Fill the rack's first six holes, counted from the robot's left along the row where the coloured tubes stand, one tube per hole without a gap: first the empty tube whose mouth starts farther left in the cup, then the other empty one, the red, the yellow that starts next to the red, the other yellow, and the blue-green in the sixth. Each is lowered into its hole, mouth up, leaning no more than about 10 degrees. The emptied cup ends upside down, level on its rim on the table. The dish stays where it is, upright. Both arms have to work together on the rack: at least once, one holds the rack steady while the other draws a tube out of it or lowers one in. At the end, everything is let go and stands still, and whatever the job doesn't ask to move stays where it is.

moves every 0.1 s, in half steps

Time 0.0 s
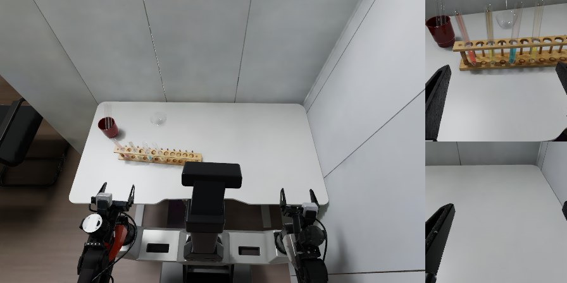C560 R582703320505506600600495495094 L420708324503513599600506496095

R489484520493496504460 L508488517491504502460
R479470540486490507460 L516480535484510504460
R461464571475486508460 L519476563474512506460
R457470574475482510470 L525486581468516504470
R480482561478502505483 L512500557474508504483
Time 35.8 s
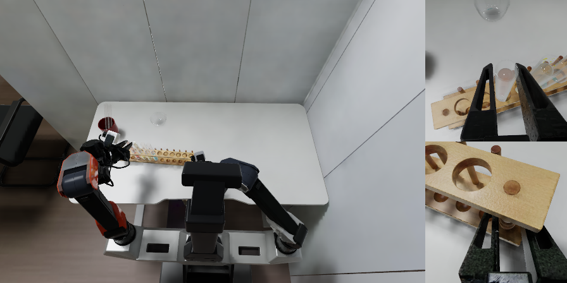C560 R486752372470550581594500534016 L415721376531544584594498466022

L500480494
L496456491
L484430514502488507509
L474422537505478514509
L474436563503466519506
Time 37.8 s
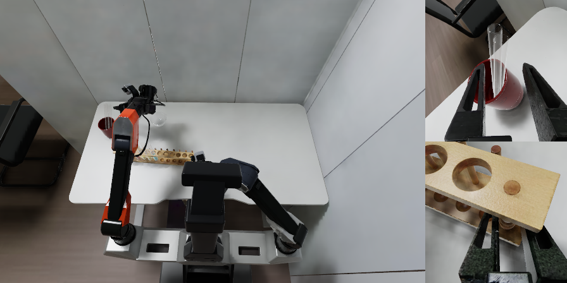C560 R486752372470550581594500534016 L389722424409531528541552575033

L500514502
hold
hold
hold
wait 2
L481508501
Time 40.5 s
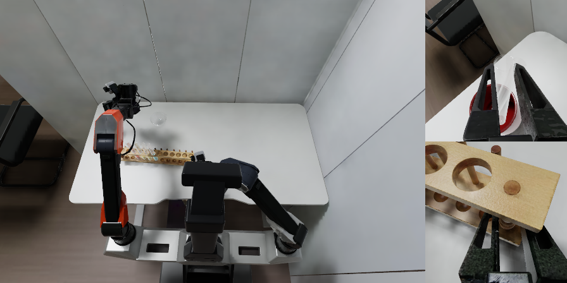C560 R486752372470550581594500534016 L378712424418535545555529579016

L487388462532514488490
L497404448528526488490
L508420438525538490490
L522444421519548490490
L530460413516556494490
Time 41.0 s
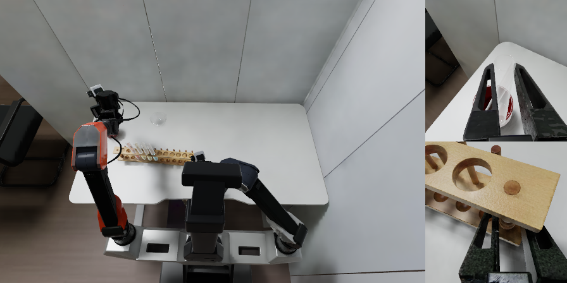C560 R486752372470550581594500534016 L382700413445535576583508556016

L533470409514560493490
L530474408514558493490
L533476409513556497490
L539482413511556499490
L545488419509556498490
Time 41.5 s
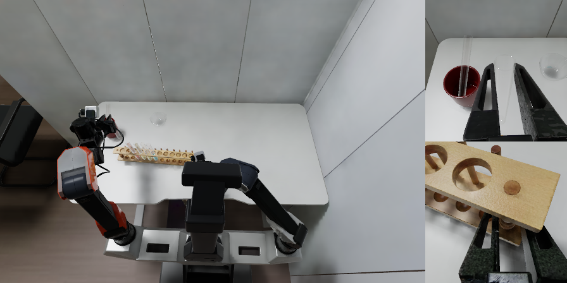C560 R486752372470550581594500534016 L396699393501531595600499499016

L546490423508552500490
L547494427506550501490
L548496434506548501490
L533496451504532501490
L521498468501520502490
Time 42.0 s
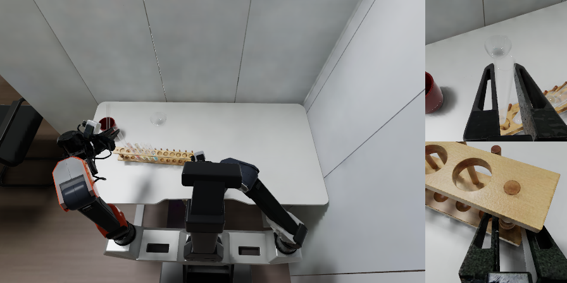C560 R486752372470550581594500534016 L407699379539527588592498460016

L508494484503510503490
L500492494
L498492500
L498494500
L498494500
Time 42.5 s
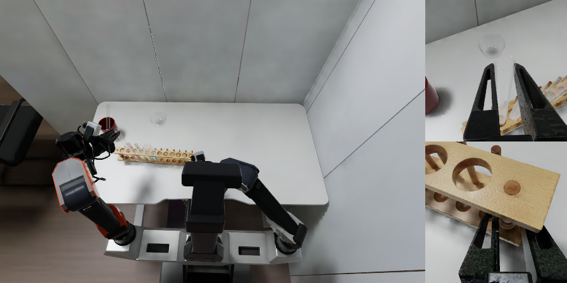C560 R486752372470550581594500534016 L409700377543527586590498456016

L498494500
L498494500
hold
hold
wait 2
L498506500502500499490
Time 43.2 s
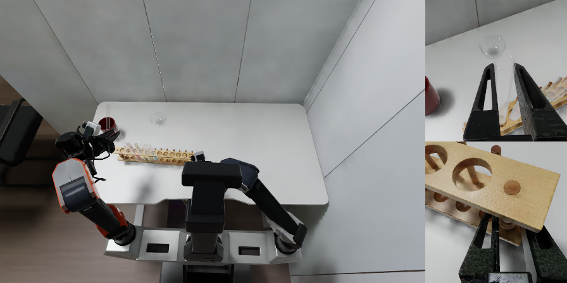C560 R486752372470550581594500534016 L409699377543526587590500456016

L496512499505500497490
L499528498
L500538498497502497490
L501550494499512498490
L500558492502518499490
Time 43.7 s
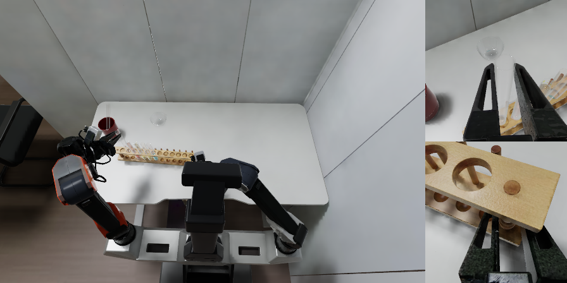C560 R486752372470550581594500534016 L409704376548522585587503450016

L495570497499514496490
L494574499497510495490
L496568501495504497490
L498560501495500497490
L500544502
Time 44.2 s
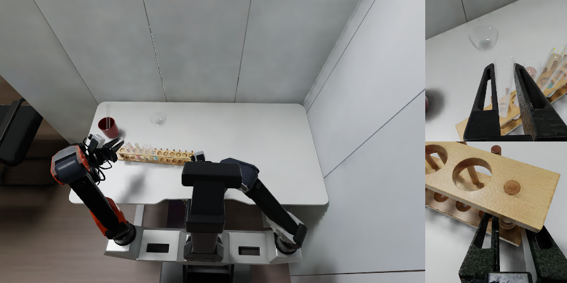C560 R486752372470550581594500534016 L408716375553520582584503445016

L500536502
L500522502
L500514502
L500506500498500500514
L500504500498500500508
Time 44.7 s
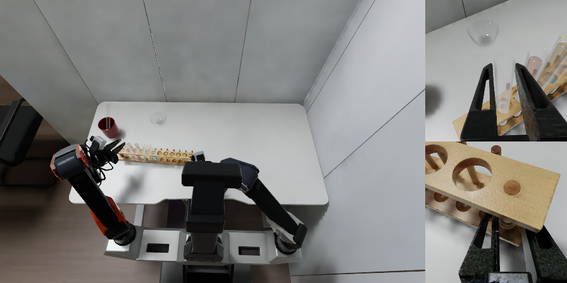C560 R486752372470550581594500534016 L408719376553521582584502445022

L497478495
L494454490
L478432521498494508509
L462430552493486513509
L452448583482476520505
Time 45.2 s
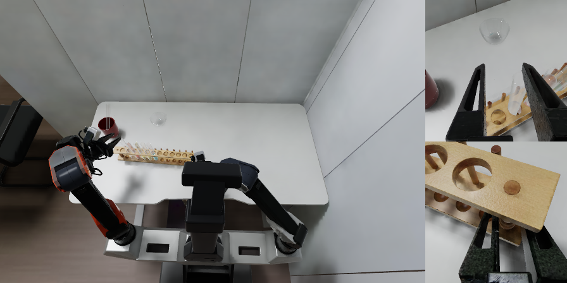C560 R486752372470550581594500534016 L402712381544532584589499454032

L448470600473470526500
L452486607469468525500
L451500611467466525500
L457522605465470522500
L463534596468472519500
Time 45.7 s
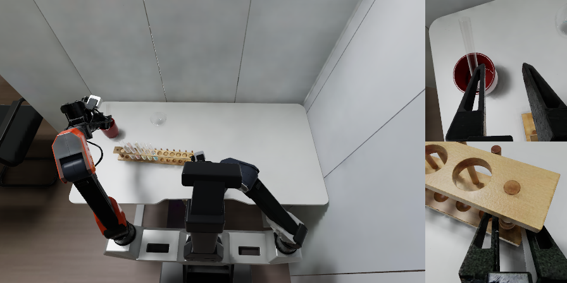C560 R486752372470550581594500534016 L387710406505561579598514484032

L465548588469474515500
L468554585472478513500
L474552568477484509500
L485546550482488506500
L494532525489494501500
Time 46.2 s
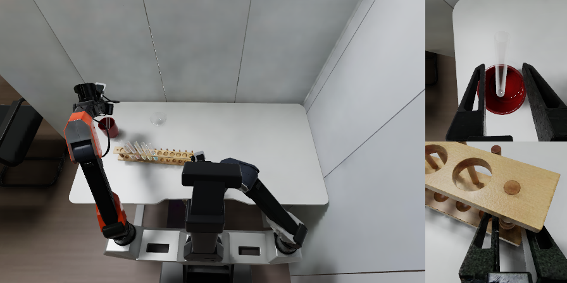C560 R486752372470550581594500534016 L379717421485573566597522498032

L503518511
L502510500
L502504500
hold
L504502499
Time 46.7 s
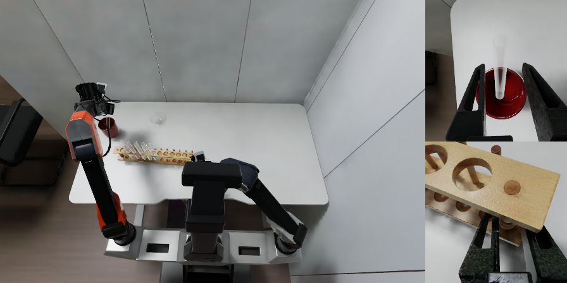C560 R486752372470550581594500534016 L379719422485574566598522498032

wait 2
L498518510496498499500
L493534521492496500500
L491546527492498500500
L493554527492500498500
L494548523494498499500
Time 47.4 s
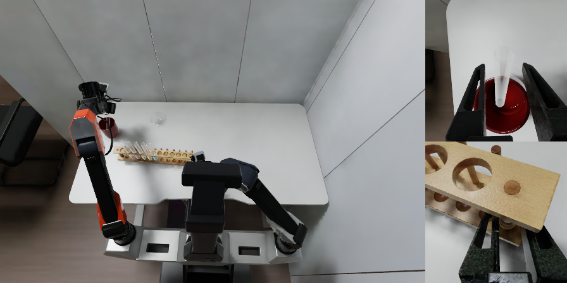C560 R486752372470550581594500534016 L377725426485577562598521498032

L495540521
L498524514
L499512506
L500504502500500502475
L500502500500500502475
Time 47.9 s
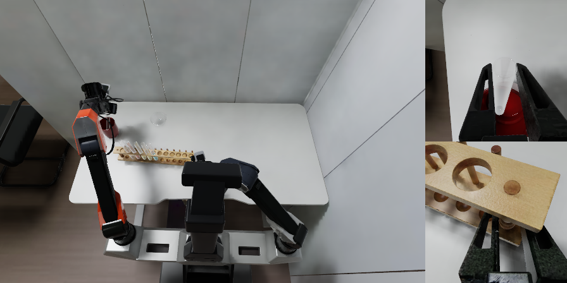C560 R486752372470550581594500534016 L377729429484577561598521499018

L500502500500500500488
L500500500500500500492
L500500500500500500492
L500502500500500500492
L499478498507502496490
L498454493517502492490
L495436488523500491490
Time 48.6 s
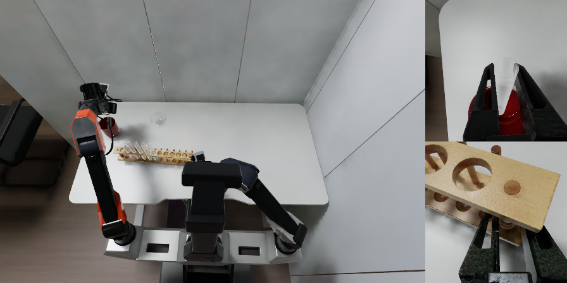C560 R486752372470550581594500534016 L378726429489574566599517498017

L489420487525500492490
L486410482527502492490
L483408477529502491490
L481406468527502490490
L480404464527502490490
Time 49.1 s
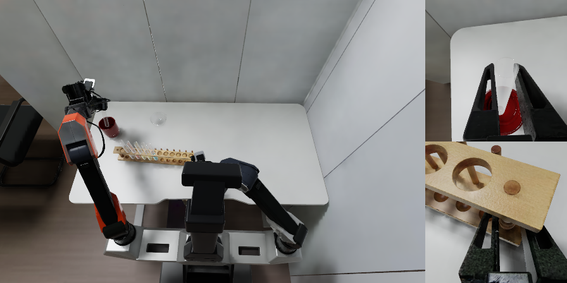C560 R486752372470550581594500534016 L376710425497561579600508497017

L492416449527506490490
L505432433525512492490
L526460407518518492490
L538476392516522494490
L546486392514522495490
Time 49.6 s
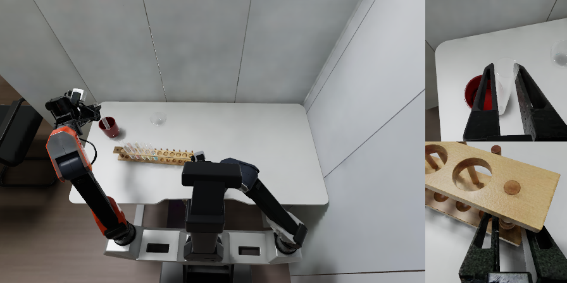C560 R486752372470550581594500534016 L382699406517545588598499481017

L548486399511520497490
L554490410509518498490
L554494419506516500490
L557496424506518501490
L558496428504516501490
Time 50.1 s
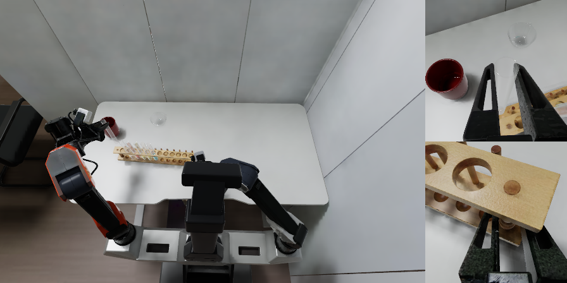C560 R486752372470550581594500534016 L396700386534540585593499464017

L543496443504512501490
L533494459504508501490
L514496477
L504496491
L501496496
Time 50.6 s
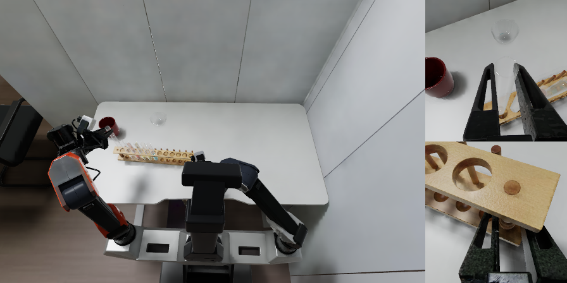C560 R486752372470550581594500534016 L401699379538539584591500459017

hold
hold
hold
hold
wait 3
L500506500
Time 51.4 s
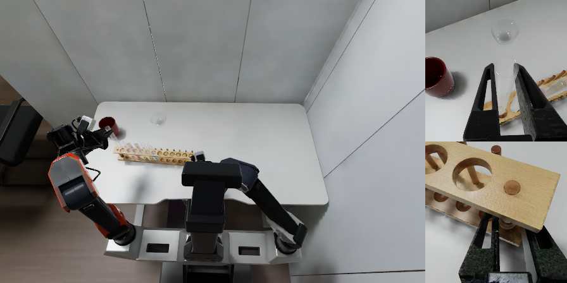C560 R486752372470550581594500534016 L402699379538538584591500459017

L502512499500502498490
L502522499
L500530500
L499544498499498498490
L497552495499498496490
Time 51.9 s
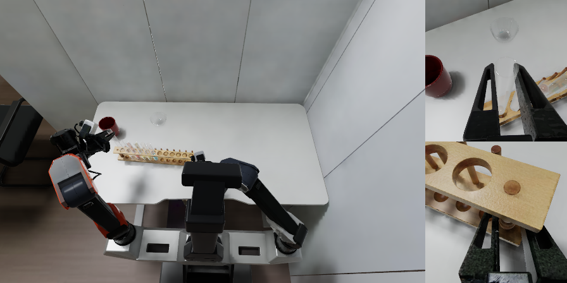C560 R486752372470550581594500534016 L402704378538536585591501459016

L495564495500500494490
L493572494502500492490
L497574497500500494490
L498570500495500497490
L500552502495500497490
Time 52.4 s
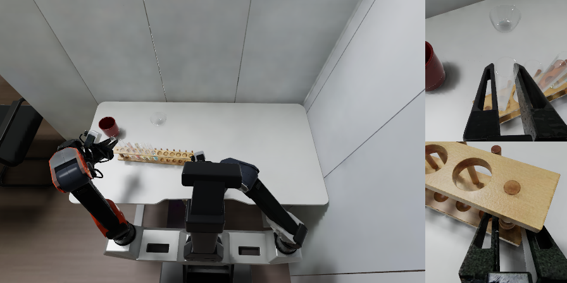C560 R486752372470550581594500534016 L401717377539533586591499458016

L499540504
L501524502
L501514502
L500506500498500500514
L500502500500500500508
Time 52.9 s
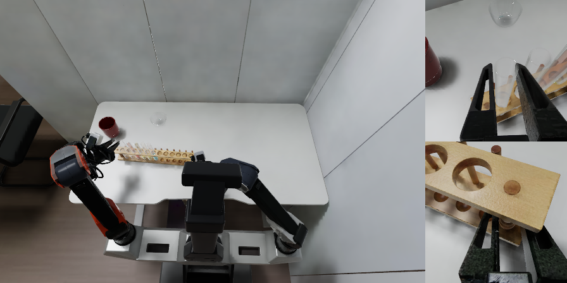C560 R486752372470550581594500534016 L401721377540534585591498459023

L497478495
L496456491
L481432493501496502525
L468422496502494507525
L433450514498484510540
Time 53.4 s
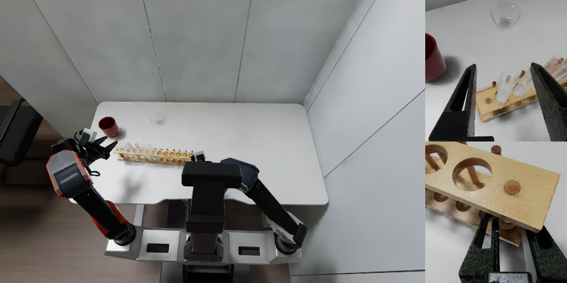C560 R486752372470550581594500534016 L397712376537537585592496462055

L401478533491474512540
L400520553488470507533
L413548567489468501514
L437570571490472499500
L458582568490478499500
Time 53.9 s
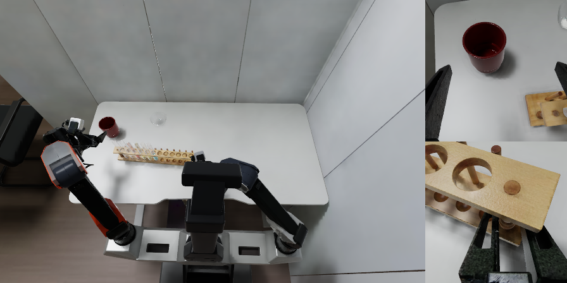C560 R486752372470550581594500534016 L376718389510545589599500488093

L478586562490484498500
L492588556490488498500
L500574541492492498500
L505558528494496499500
L502534515
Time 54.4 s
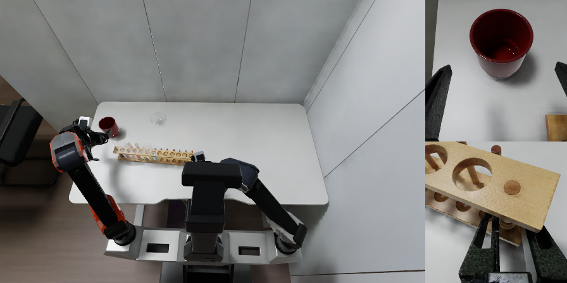C560 R486752372470550581594500534016 L373732399502550587600500498093

L502514507
L499504504
hold
hold
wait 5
L502512515496500499500
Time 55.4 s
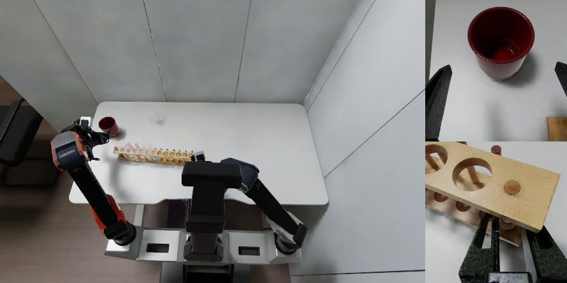C560 R486752372470550581594500534016 L373734400502550587600499498093

L503526530490500499500
L507536539488502499500
L506540541488502499500
L505538538492500500500
L506534534
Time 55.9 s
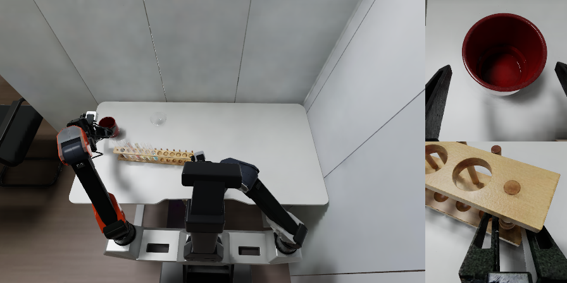C560 R486752372470550581594500534016 L374740409501556583600500498093

L505534530
L503534530
L501532527
L502528523
L501518513
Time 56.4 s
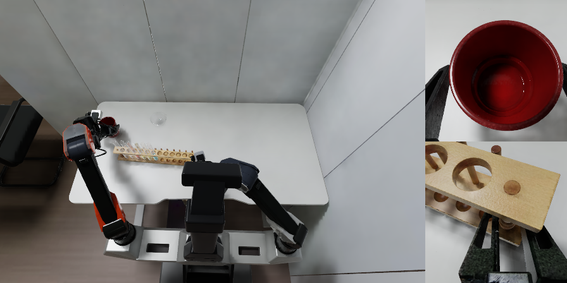C560 R486752372470550581594500534016 L374747416502557582600500498093

L501508504
L500502500498500500470
L500500500500500500470
L500498500500500500483
L500500498498502500486
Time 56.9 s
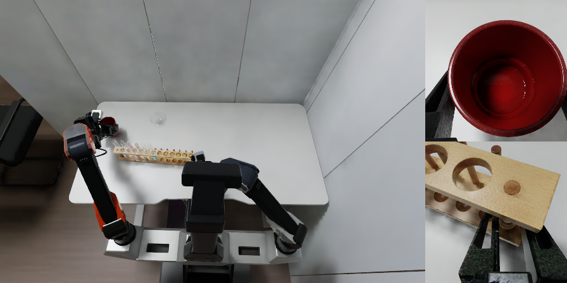C560 R486752372470550581594500534016 L374747416502557582600500498078

L500500500500502500486
L500500500500500500486
R500500500500500500514 L502478499
R500500500500500500514 L502456499499500498490
R509488480500500500510 L519424497497498489490
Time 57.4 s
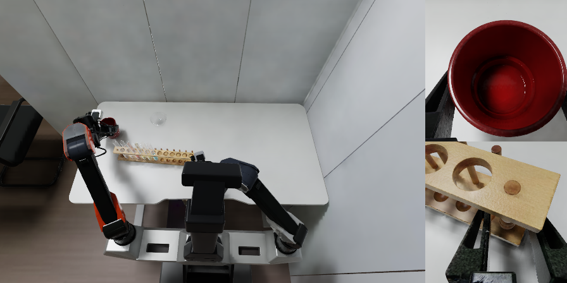C560 R487752372471550581594499534029 L375746414504561579600495499078

R517476459 L532390502500496484490
R517464440 L552368505502498478490
R516454436 L567364503499498473490
R518436455494504515540 L590380496493494461490
R519418476489510528540 L609394493490492452490
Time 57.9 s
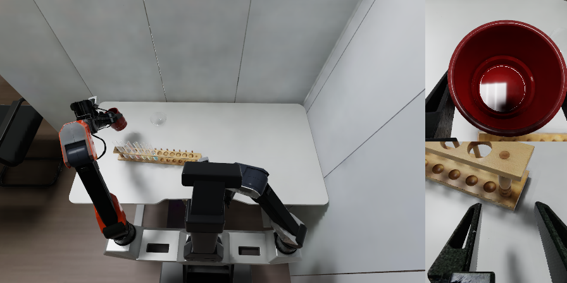C560 R491742360470551580595505532055 L391723412517565574593465509078

R516392504488516540540 L622410490487494445490
R516380519484518547531 L625422488488492443490
R513378538480522555518 L626432485486492443490
R508376550480526561506 L630438484486494443490
R501390560481526559500 L632444484486494443490
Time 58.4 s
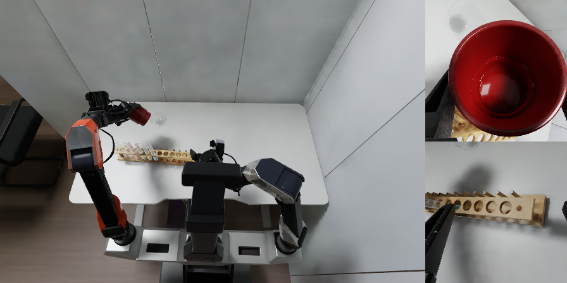C560 R494716366461550577585552510094 L422708409544560566559425529078

R496402563479526559500 L635452481486494441490
R493406566479526559500 L638462477484494440490
R493408566479526559500 L638470475484494440490
R496410563482524555500 L640472476486494441490
R497416559483522551500 L641476474486496441490
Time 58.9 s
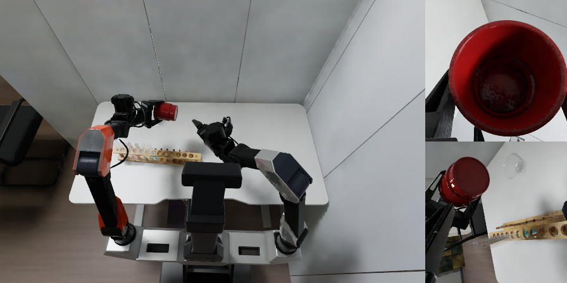C560 R491694381453544577547586480094 L455701405566539564506412548078

R497440543486516538500 L631480473487496447490
R498460531492512525500 L622484475488496451490
R498486516495506511500 L591492482490498465490
R500500508 L566496486496502476490
R501502504 L531500493499500489490
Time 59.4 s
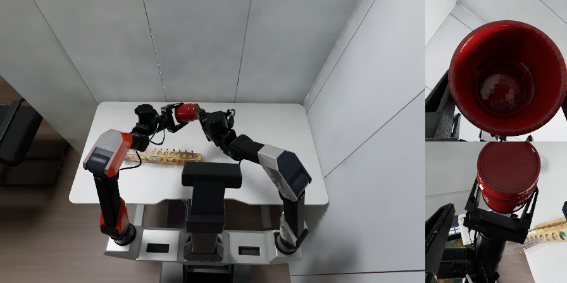C560 R491687385452540578532591473094 L477699401574523564476421556078

L511500497
L502494500
L500492502
L500492502
L500494502
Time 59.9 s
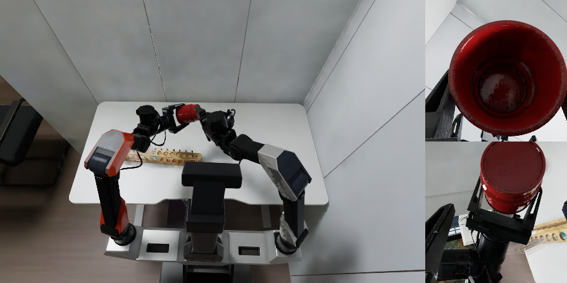C560 R491687386452541578532591472094 L477699401574522564476421556078

L500494500
L500496500
L500496500
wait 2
R492512516
R483522533
R478534544
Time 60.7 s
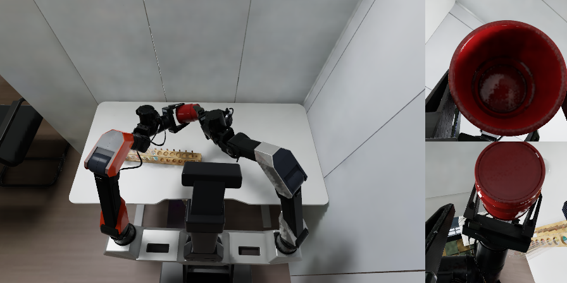C560 R489690390452541577531591472094 L477699401574522564475421556078

R476532547
R477524544
R478520538
R481516532
R482514529
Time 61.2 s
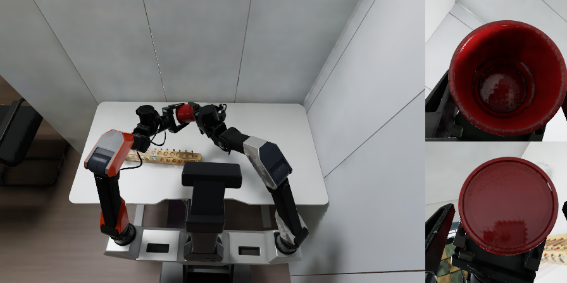C560 R484695399452541578531591471094 L477698401574522564475421556078

R492508516
R497502505
R500498500500500498470
R500496500502500499470
R500498498502498499483
